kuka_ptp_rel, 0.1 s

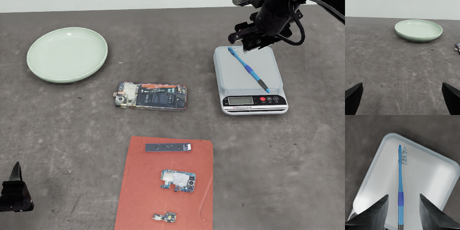R joints 12 128 123 -63 -3 -11, 514 -201 103, 31 12 -94, 37 -93 0, 35. L joints -1 3 0 -10 -1 -3, 240 299 102, 96 -1 -28, 0 -100 2, 88. Camera -75 21 612, 63 -5 -78, -7 -100 0

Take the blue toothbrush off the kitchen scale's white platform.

R: PTP_REL {A1 -0.01, A2 0.02, A3 -0.05, A4 0.07, A5 0.00, A6 -0.01}
R: GRIP(34.5)
